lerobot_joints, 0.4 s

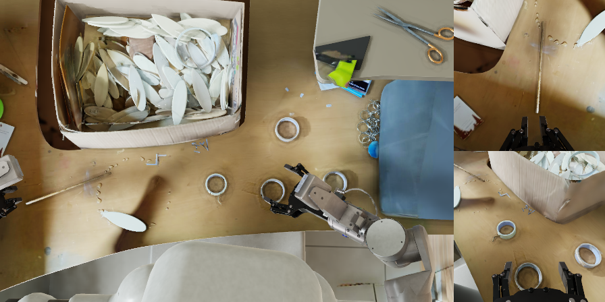R joints -46 25 5 -132 -8 16 47, 242 -104 80, 44 69 -58, 86 -52 3, 70. L joints 73 53 -55 -115 -7 12 -67, 205 436 79, 19 -31 -93, -88 -47 -3, 18. Camera 106 1 1105, 19 1 -98, 3 -100 0
{"right_j1.pos": -46.3, "right_j2.pos": 25.3, "right_j3.pos": 4.7, "right_j4.pos": -132.2, "right_j5.pos": -8.0, "right_j6.pos": 16.0, "right_j7.pos": 47.3, "right_grip.pos": 100, "left_j1.pos": 72.6, "left_j2.pos": 52.7, "left_j3.pos": -55.3, "left_j4.pos": -115.2, "left_j5.pos": -6.9, "left_j6.pos": 12.2, "left_j7.pos": -67.5, "left_grip.pos": 25}

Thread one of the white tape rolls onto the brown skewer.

{"right_j1.pos": -28.1, "right_j2.pos": 24.6, "right_j3.pos": -18.3, "right_j4.pos": -128.3, "right_j5.pos": -19.2, "right_j6.pos": 29.3, "right_j7.pos": 49.3, "right_grip.pos": 100, "left_j1.pos": 74.1, "left_j2.pos": 56.5, "left_j3.pos": -54.5, "left_j4.pos": -115.5, "left_j5.pos": -4.0, "left_j6.pos": 11.8, "left_j7.pos": -68.5, "left_grip.pos": 24}
